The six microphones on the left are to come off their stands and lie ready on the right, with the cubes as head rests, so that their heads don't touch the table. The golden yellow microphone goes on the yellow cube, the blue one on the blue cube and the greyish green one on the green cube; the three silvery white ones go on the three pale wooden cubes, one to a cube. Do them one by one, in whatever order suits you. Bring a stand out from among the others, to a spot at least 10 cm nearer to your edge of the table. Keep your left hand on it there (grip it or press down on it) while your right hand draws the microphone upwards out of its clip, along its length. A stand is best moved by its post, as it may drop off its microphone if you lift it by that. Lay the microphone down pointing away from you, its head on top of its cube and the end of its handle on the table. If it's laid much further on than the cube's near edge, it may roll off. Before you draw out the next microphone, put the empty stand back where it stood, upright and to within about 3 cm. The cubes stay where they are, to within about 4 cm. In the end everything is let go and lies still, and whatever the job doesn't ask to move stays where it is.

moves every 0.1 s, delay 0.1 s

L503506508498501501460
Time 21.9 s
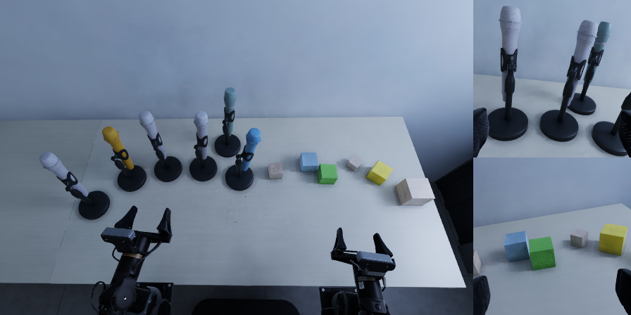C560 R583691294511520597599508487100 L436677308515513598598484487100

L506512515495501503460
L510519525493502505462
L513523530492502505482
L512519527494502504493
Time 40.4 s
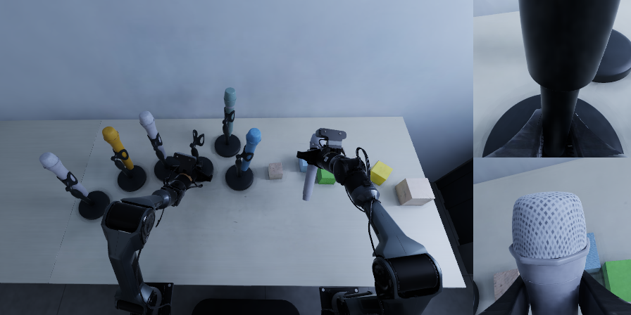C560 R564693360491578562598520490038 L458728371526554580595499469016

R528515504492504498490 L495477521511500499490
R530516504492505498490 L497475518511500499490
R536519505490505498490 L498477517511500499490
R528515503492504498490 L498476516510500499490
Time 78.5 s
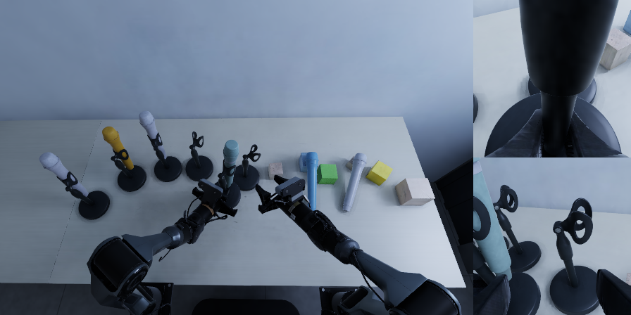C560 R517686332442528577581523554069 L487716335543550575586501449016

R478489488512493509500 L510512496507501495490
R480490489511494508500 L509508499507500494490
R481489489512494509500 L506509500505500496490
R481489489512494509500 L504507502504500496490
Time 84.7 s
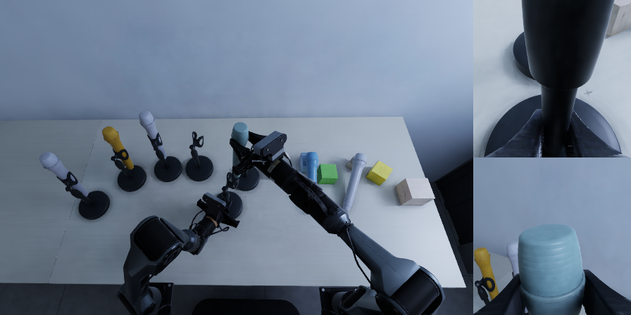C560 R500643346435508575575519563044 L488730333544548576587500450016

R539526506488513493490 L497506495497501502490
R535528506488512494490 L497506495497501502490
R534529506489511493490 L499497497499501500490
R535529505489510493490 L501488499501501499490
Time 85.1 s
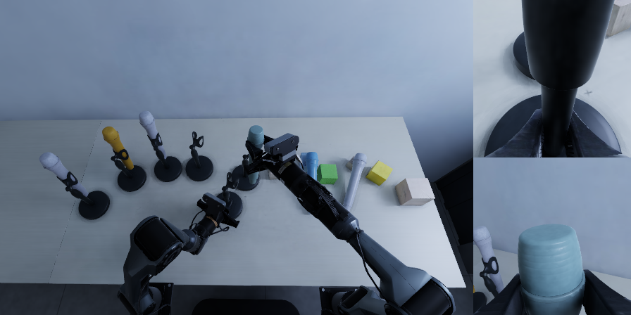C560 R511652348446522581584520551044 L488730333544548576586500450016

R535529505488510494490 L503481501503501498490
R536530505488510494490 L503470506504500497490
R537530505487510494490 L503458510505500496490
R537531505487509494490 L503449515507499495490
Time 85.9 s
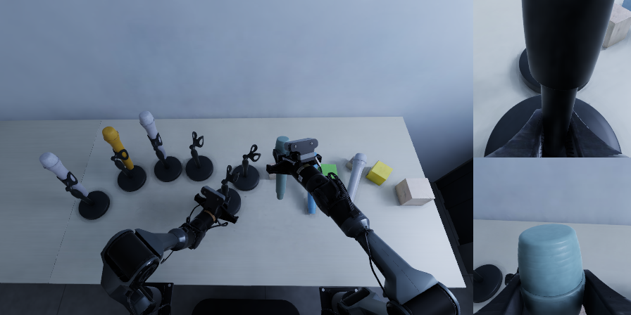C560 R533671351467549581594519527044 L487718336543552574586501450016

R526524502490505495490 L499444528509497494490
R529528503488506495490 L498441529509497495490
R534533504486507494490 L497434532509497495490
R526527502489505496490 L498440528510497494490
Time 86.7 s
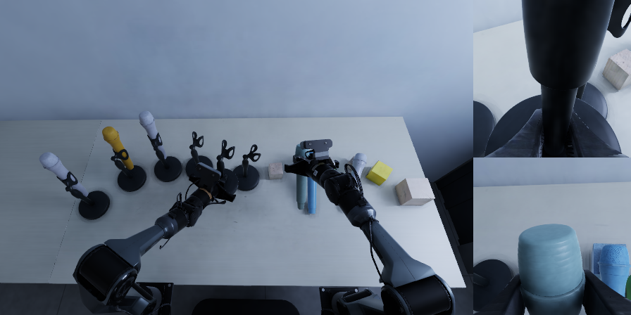C560 R551687353482569571598514512044 L484700347539553575588501453016

R526523502490504497490 L496435526511497494490
R528522503490504497490 L495434527510496494490
R533526504488505496490 L494428530510497494490
R525519503491504497490 L495434525511497494490
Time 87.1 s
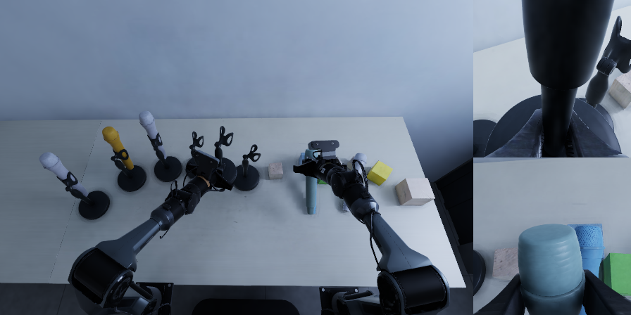C560 R560696353488577563599511506044 L484691353539553576588502453016

R525519503491504497490 L499436528511497494490
R528521503491504497490 L504437532510498494490
R534525504489504497490 L507435538510499494490
R526519502491503498490 L505444531510498495490
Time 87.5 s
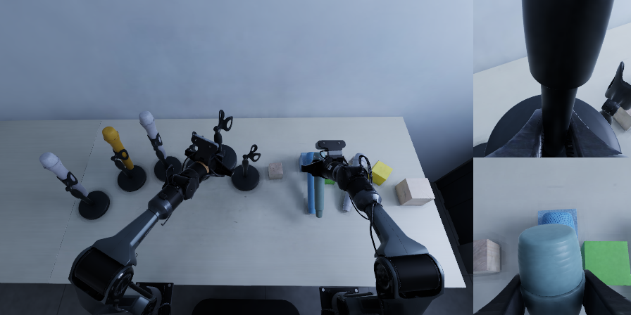C560 R569703354493583555600508501044 L485681361540551576588502453016

R523517501492503498490 L506453533510499495490
R522516501492503499490 L509459538509499495490
R525518502491503498490 L513461545509500495490
R520514501493502498490 L509461535509499494490
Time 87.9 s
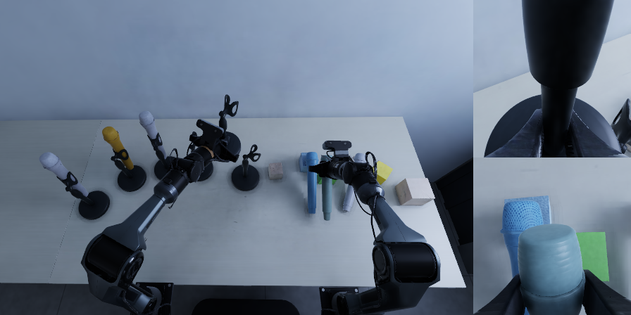C560 R577709355496588548600506497044 L490678371540551576587503452016

R516510500494502499490 L507467534509498494490
R514508500495501499490 L506474537510497494490
R515509500495501499490 L507479544510497494490
R512507499496501499490 L503475534510497494490
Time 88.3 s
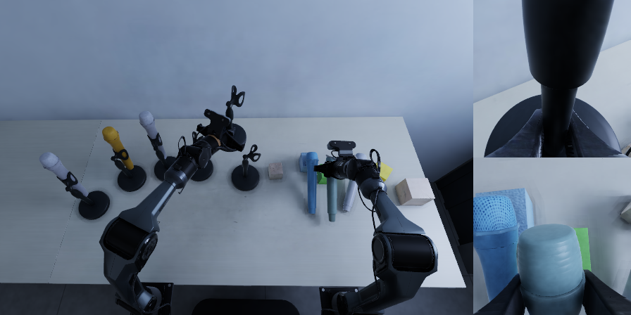C560 R582713355498590544600505494044 L494682381541552575587502451016

R507503498 L502477533510497494490
R503500498 L502478535511497494490
R502499498 L504482540511497493490
R502499498 L501476532511497493490
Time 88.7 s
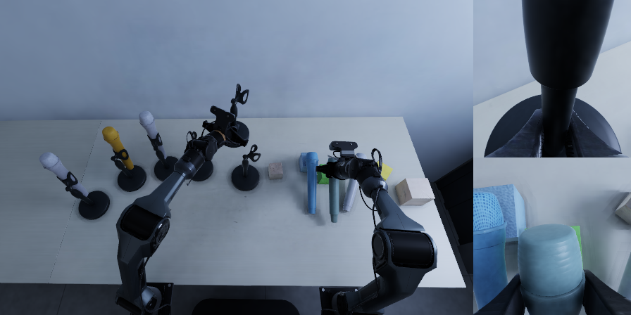C560 R583714355498591542600505494044 L497690389541553574587502451016

R502499499 L499479530511496494490
R502499499 L497481531512495494490
R502499498 L497478532513494494490
R502499498 L491485529512493494490
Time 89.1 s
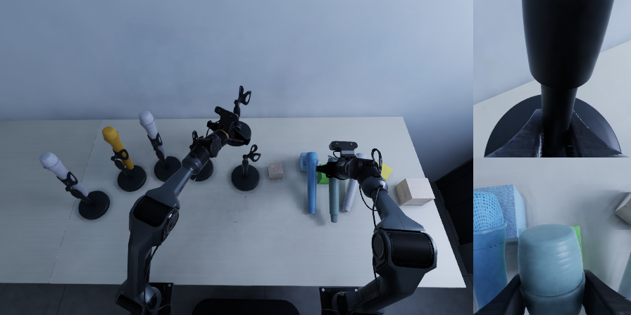C560 R583714355498591542600505494044 L498699395540553575587502451016

R502499498 L487489526512491494490
R502499498 L486487524512491494490
R502499498 L482490520511489494490
R502499499 L479494517511487494490
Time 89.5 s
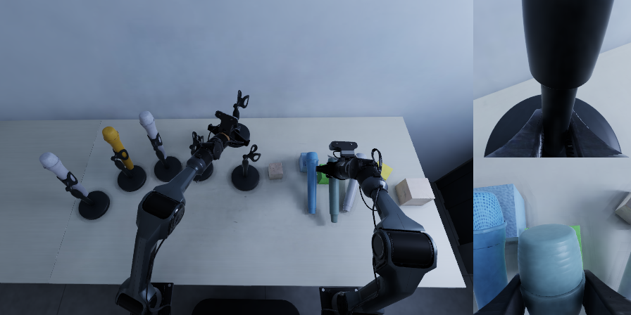C560 R583714355498591542600505494044 L496709399536552577590502456016

R502499499 L479494515510486494490
L478496516510485495490
L478498517510484496490
L483487516510487496490
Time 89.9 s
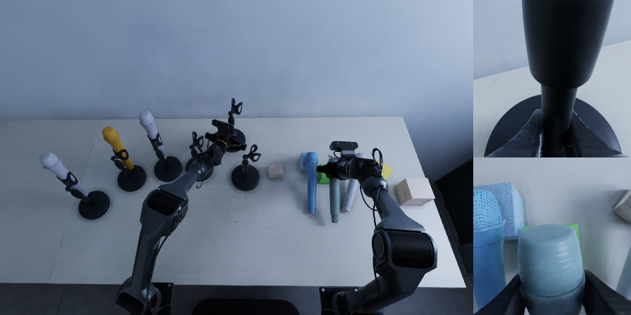C560 R583714354498591541600505493044 L490721401528552581594501467016

L487485513509491497490
L492484511507494497490
L495485509507496497490
L496488508506496498490
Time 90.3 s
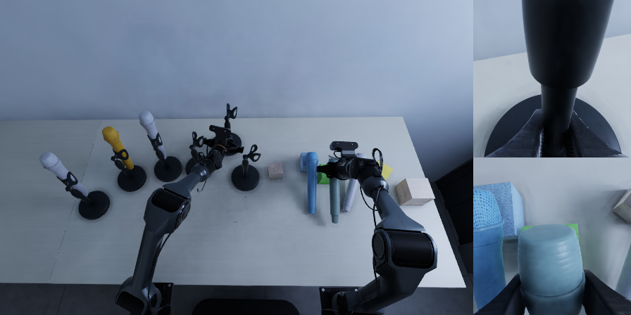C560 R583714354498591541600505493044 L487729401523553581596501472016

L497481509507496498490
L497483509506497498490
L497488507505497498490
L497492506504497498490
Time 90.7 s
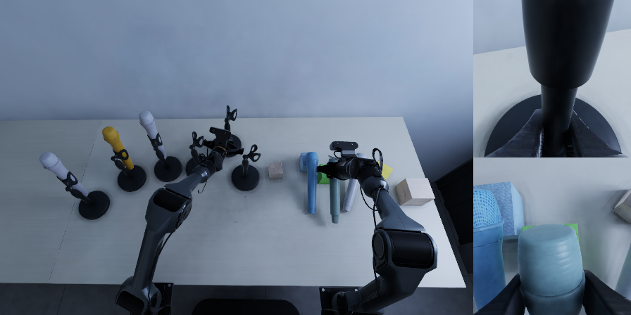C560 R583714354498591541600505494044 L487730401522552582596501473016

L497492506503498498490
L497494505502498499490
L497497504
L498500503
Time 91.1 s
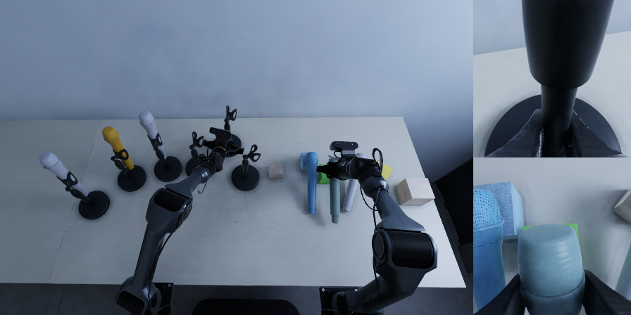C560 R583714354498591541600505494044 L487730401522552583596502474016

L498502502501499499490
L498505502
L498506501499499499490
L498505500
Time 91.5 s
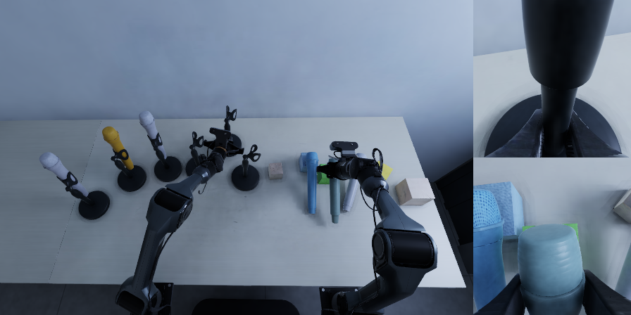C560 R583714354498591541600505494044 L487730402522551583597501474016

L498505500
L498505500
L498505500
L498505500
L498505500
L498505500
L498505500
L498505500
L498504500
L498504500
L498504500
L499505500
L498504500
R499506501499500500490 L498504500499500500518
R497512502498500501490 L498504499499500500518
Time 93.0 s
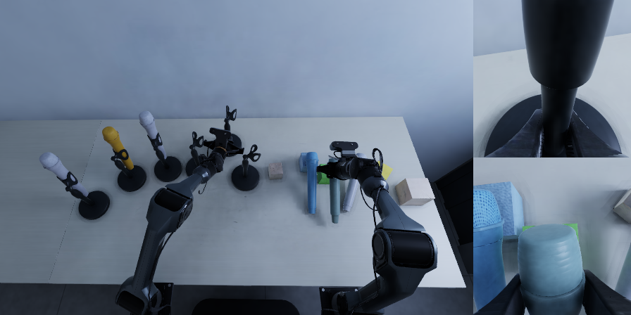C560 R583714354498591541600505494044 L487731402522551583597501474018

R497518502497501501490 L498504499499500500530
R496523502497501501490 L498495501501499499517
R497522502 L496487493502499499508
R497519502 L495484484
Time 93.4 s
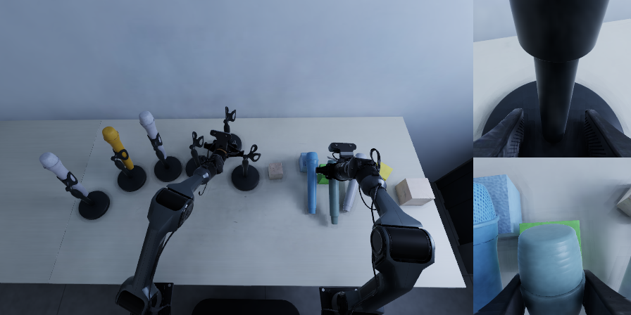C560 R583719355498592539600505493044 L487735400522554581596501473048

R497515500 L496481481503498499500
R497512499 L499480483504498498500
R497510498498501501514 L505480488505494497500
R497509498498501501509 L509481491507491496500
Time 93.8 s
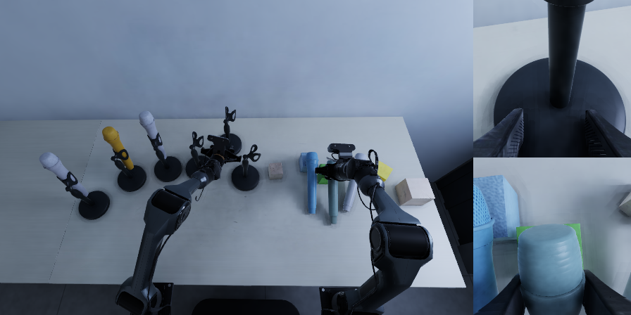C560 R584720355499592539600504493044 L485735393520555581597502475048

R497509498498501501515 L508480493508487496500
R497509498498500501507 L503480494508484496500
R497502495 L496480495508482496500
R497496492 L492482494507481495500
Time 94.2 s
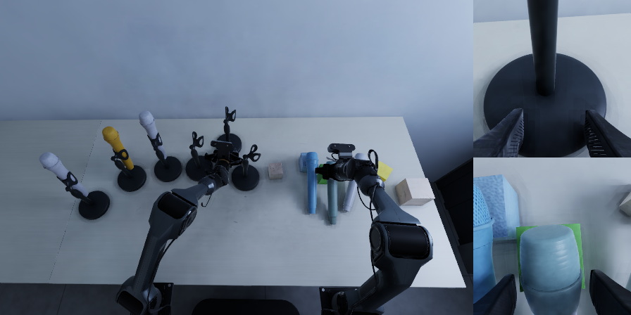C560 R584720355499592539600504493059 L487734390509551586599500489048

R498484487 L484485490506481496500
R499473483 L478487485505482496500
R499467480 L471487479503485497500
R499464479 L467483476503488497500
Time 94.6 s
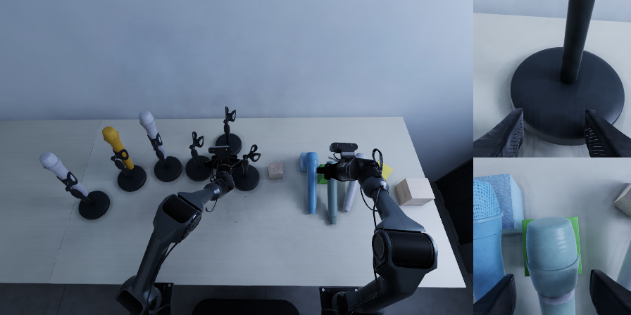C560 R583712351498592539600505494059 L481734385495550587600499507048

R500476485 L476481484504492497500
R501481488 L483480480504495497500
R501484489 L488480473504498498500
R501489492 L491480478504499498500
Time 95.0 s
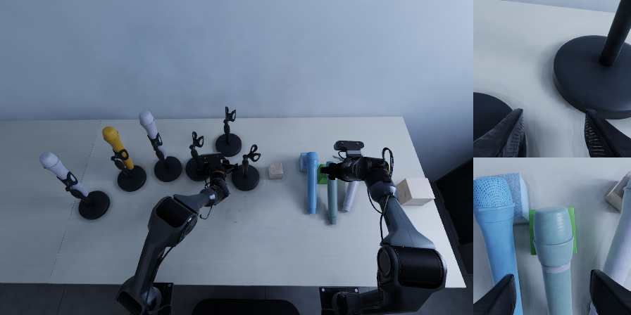C560 R583703347498592539600505494059 L473733377489551585599498513048

R500494495 L492481475504500498500
L490482471504500498500
R500502499 L492482477504500498500
R500502499 L483484482504500499500
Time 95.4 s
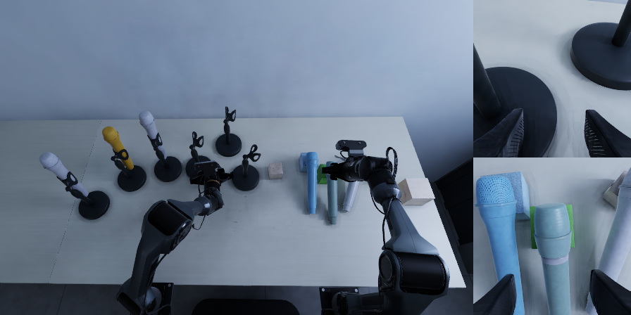C560 R583701346498592539600505494059 L469733367490552585599499513048

R500502499 L474484485504501499500
R500502499 L477484489504501499500
R500502499 L470484494504500499500
R500502499 L465484497505500499500
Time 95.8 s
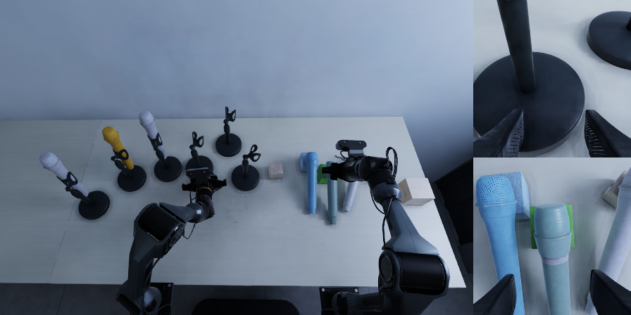C560 R583701346498592539600505495059 L462732362491553584599500510048

R500502499 L470484499505500499500
R500502499 L467485499505500499500
R500502500 L465485499504500499500
L468485500504500499500
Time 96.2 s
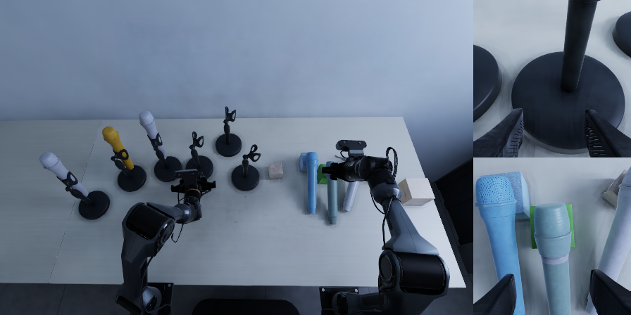C560 R583701346498592538600505494059 L451732360491554584600501510048

L466485499504500499500
L465485499505501499500
L468486499505501499500
L471486499505501499500
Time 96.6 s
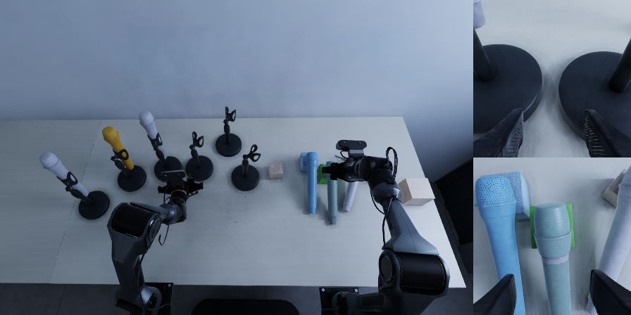C560 R583701346498592538600505494059 L439732359491554584600502509048

L476485500505501499500
L478485500505500499500
L481485501505500499500
L486486502505500499500
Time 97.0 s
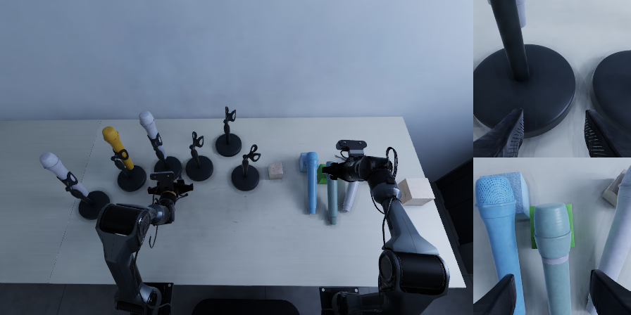C560 R583701346498592538600505493059 L432732358492554583600502508048

L488486502505500499500
L490486502505500499500
L490486502505500499500
L490486502505500499500
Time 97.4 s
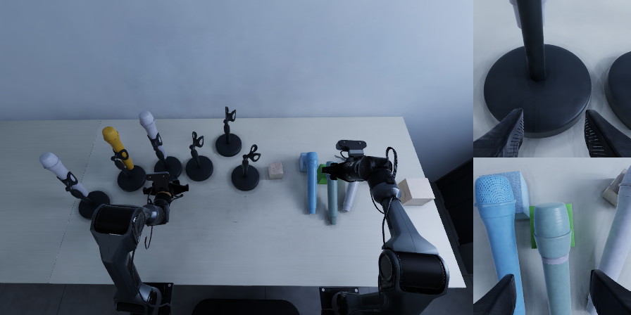C560 R583701346498592538600505493059 L429732358493555583600502507048

L490486502505500499500
L491486502505499499500
L494486503505499499500
L497485503505499499500
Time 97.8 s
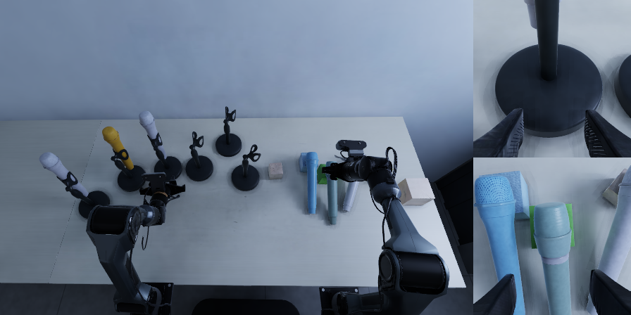C560 R583701346498592538600505493059 L426732357493555583600502507048

L499486503505500499500
L499486503505500499500
L499487503505499499500
L498487504505499499500
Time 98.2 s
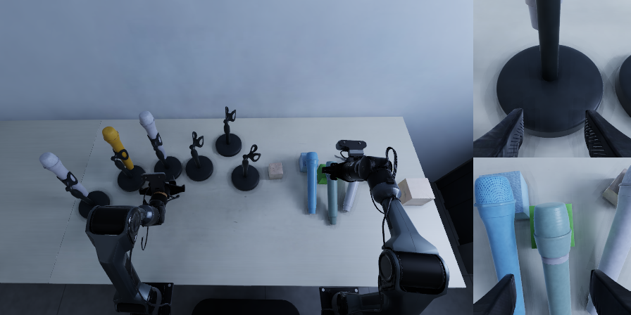C560 R583701346498592538600505493059 L426731357493555583600502507048

L498486504505499499500
L499487504505499499500
L498487504505499499500
L498487503505499499500
L499487504505499499500
L498487504505499499500
L498487503505499499500
L499487503505499499500
L498487503505499499500
L498487503504499499500
L498487504504499499500
L498487504504499499500
L498488503504499499500
L498488503504499499500
L498488504504499499500
L498488503504499499500
L498488503504499499500
L498488504504499499500
L498488504504499499500
L497489511504499499500
L495491518505498499500
L494493528505498499500
L493495534504498499500
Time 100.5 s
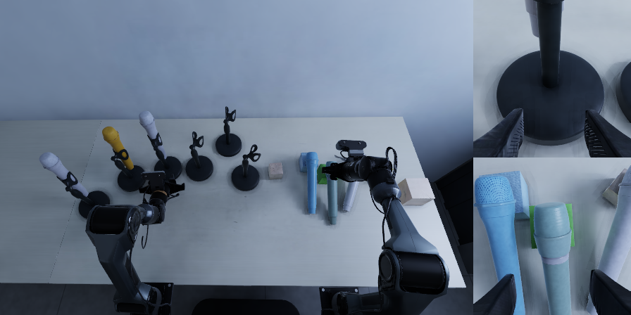C560 R583701346498592538600505493059 L426731361493553584600502507048

L492495536503498500500
L492493535503499500500
L493492530503499500500
L493492524503499499500
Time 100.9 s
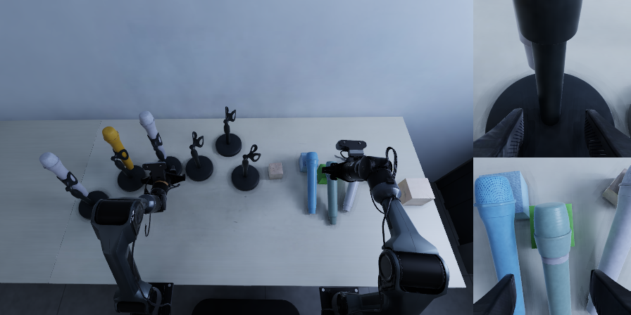C560 R583701346498592538600505493059 L425732371492553585600502508048

L495491516503499499460
L496491510503499499460
L498491506503499500467
L498491505503499500485
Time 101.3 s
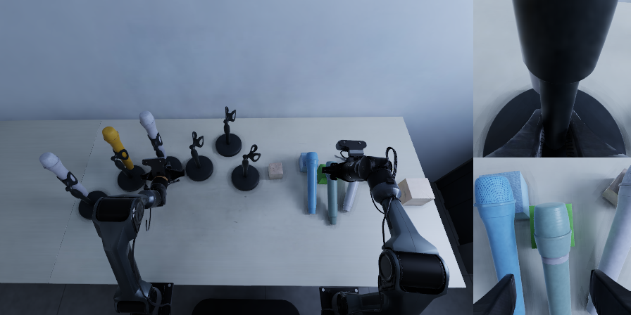C560 R583701346498592538600505493059 L424732373492553584600501509016

L498490506503500501485
L499490506503500501485
R490499498503499501500 L499478510506500501490
R481497497505498502500 L498465514509500501490
R468495494509496504500 L498454516512500501490
R458492493512494505500 L498442519515500502490
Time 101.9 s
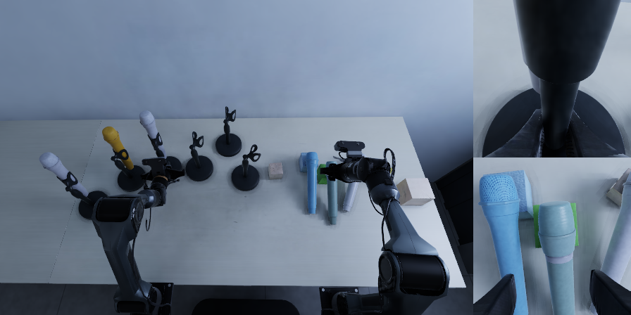C560 R579701345496591541600506495059 L424732373492554584600501509016

R463492494511495505500 L498440520516500501490
R461491494511495506500 L501436515517502501490
R459491493512495507500 L505434509516504500490
R454490492513494507500 L507435502515506500490
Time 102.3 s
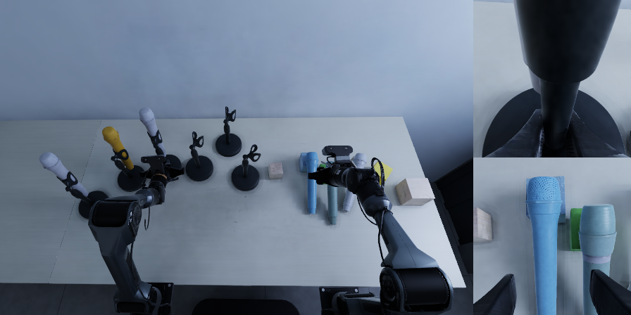C560 R567699344490586550599510503059 L425726373494553585600502506016

R468492494510496506500 L505445503514505500490
R468491494510496506500 L510453500513506500490
R464491493511495507500 L515457496513507500490
R456490491513494508500 L519457492513509499490
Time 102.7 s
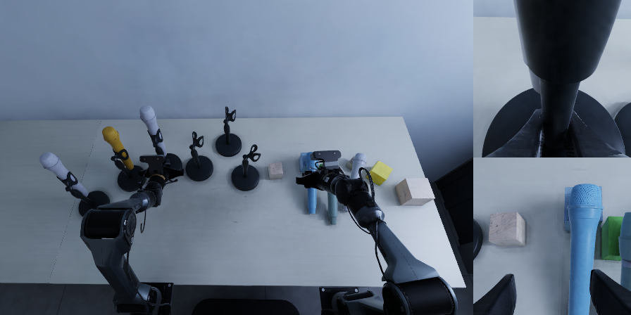C560 R556698342482579558598514511059 L428722369499553585600502499016

R454489490514493509500 L524458491514511499490
R454489490515493509500 L527458492514512498490
R458489490514493508500 L528459494515512498490
R458488490514493509500 L530460493515513498490
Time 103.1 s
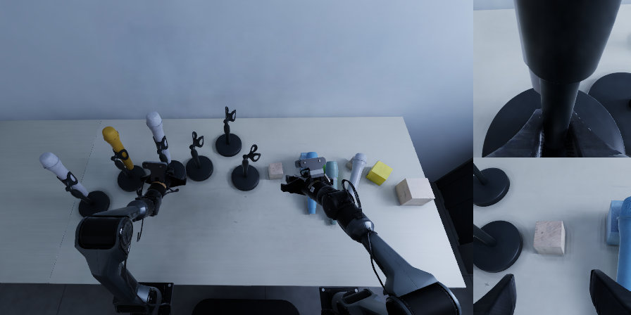C560 R541696340471569567596519521059 L434721361509554584599502488016

R457487489514492509500 L532461492515514498490
R462488490513492508500 L530462494514512497490
R461488489514491509500 L532463494514513497490
R460488489514491509500 L534464492514514496490
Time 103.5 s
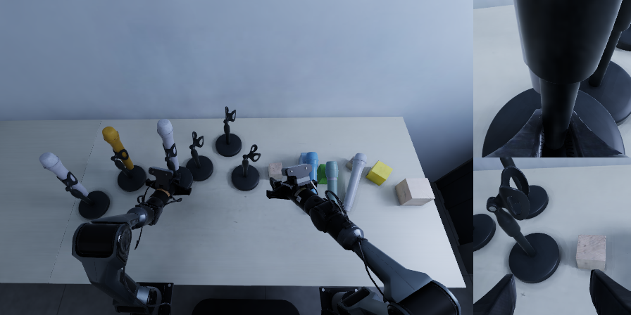C560 R528692338460556572592523532059 L441721354520554582597503475016

R464491490513492508500 L530465495514512496490
R464492489512491508500 L532467493513513495490
R462493488513490509500 L534468492513514495490
R467494489511492508500 L530468494513512495490
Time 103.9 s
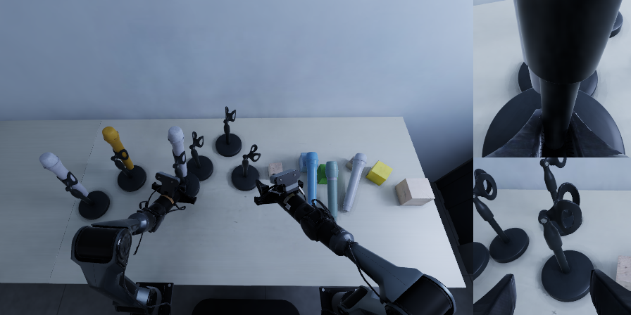C560 R515689335449542575586525545059 L449721347531554578593503462016

R466493488511491508500 L534470492513514495490
R465492488512490508500 L537472488512515494490
R469493489511491508500 L535472490512514494490
R466492487512490509500 L536476488512515494490
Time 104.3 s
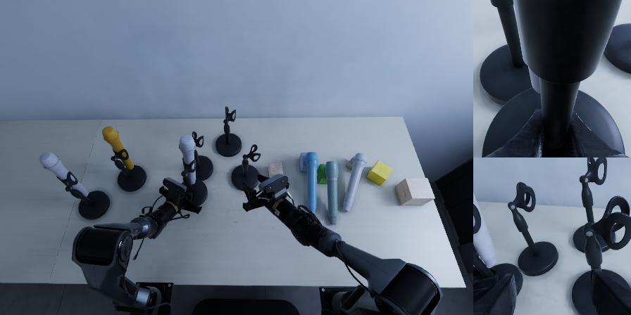C560 R504687333438528573579525556059 L457723340542554573586502449016

R463491485513489510500 L537480488512516494490
R470493487511491508500 L530480493512513494490
R471492486511491508500 L523491496510509496490
R471490487510491508500 L516497500509506496490
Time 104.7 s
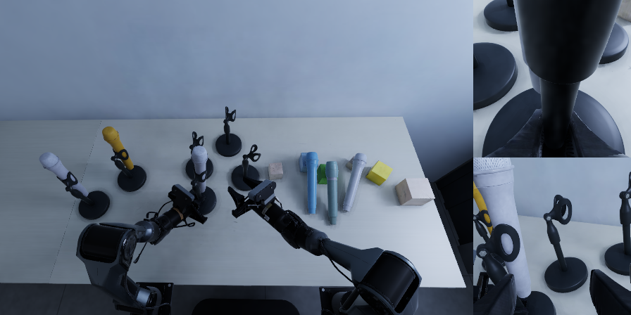C560 R494686330430516569571524566059 L465725334552553567578502437016

R477490490509493507500 L512494503509503496490
R481489492507494506500 L508493505508501495490
R485491493506496505500 L506491507507500495490
R487492493506496505500 L505491507507500495490
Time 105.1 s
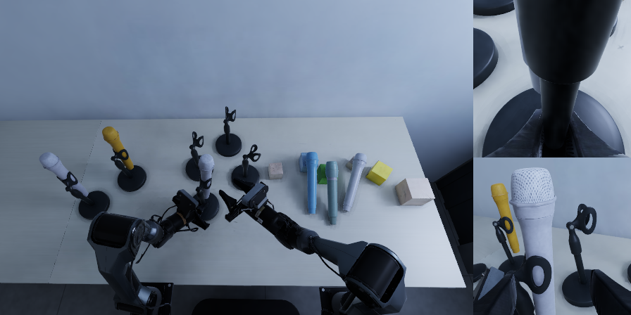C560 R487685328425507565565522572059 L466732331553555564576503435016

R490493494505497504500 L505487508507500495490
R494493496503498503500 L504489506507500496490
R497494497502499502500 L503491505505499497490
R498494497 L503494504505499497490
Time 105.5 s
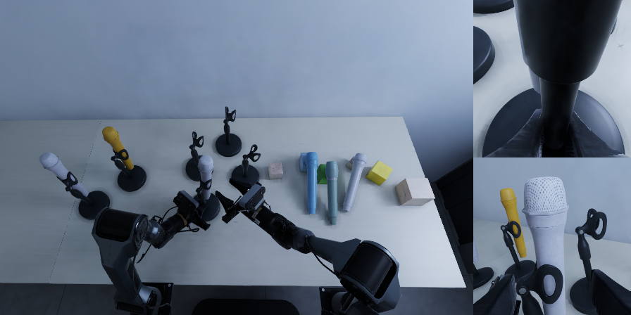C560 R486685328423504564563522574059 L467732331554553565576502435016

R498495497 L502496503504500498490
R498495497 L502499502503500499490
R498495497 L502502501
R498495497
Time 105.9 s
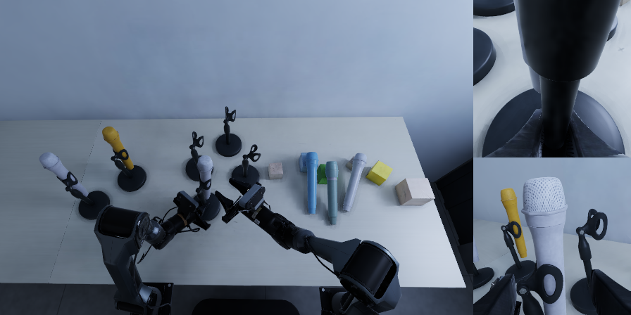C560 R485685328423504564563522574059 L467732332555551566577501436016

R498495497
R499495498
R500496499
R500497500
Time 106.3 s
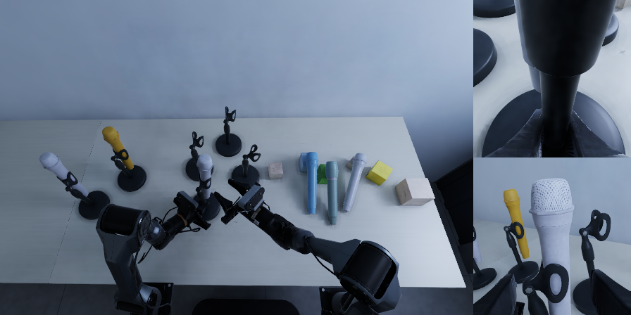C560 R485684327423503563563522575059 L467732332555550567577501436016

R500498500
R501498500
R501498501
R501498501
R501498501
R501498501
R501498501
R501498501
hold
R495498505
R490498510
R483499516501500500500
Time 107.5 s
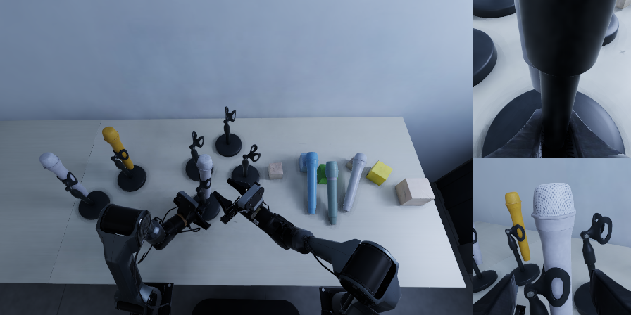C560 R483682328423501563562522575059 L467732332555550567577501436016

R479504521
R477508523
R476509524499500497500
R477509522499500497500
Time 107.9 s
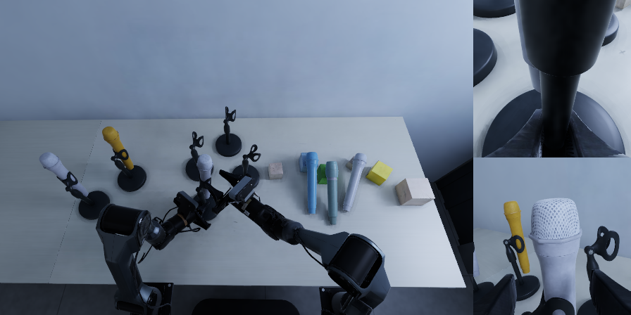C560 R476681335423499564562521576059 L467732332555550567577501436016

R479509520
R483509515498500497500
R487509512498500498500
R493509507498500498460
